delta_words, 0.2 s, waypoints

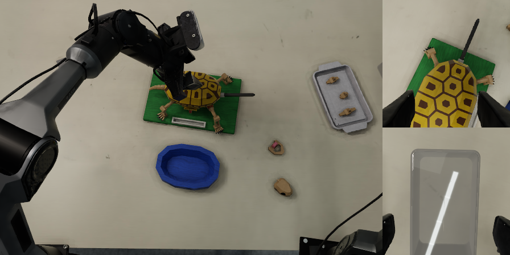R 517 766 395, -8 96 27, 97 1 25, 95. L -7 716 371, 56 82 8, 22 -5 -97, 59. Camera 865, -1 94 33, 100 1 0

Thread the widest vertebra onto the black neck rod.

R left 105 up 18 near 28 tipnear 4 ccw 10 tipleft 3 close 5 L right 0 tipaway 0 open 1
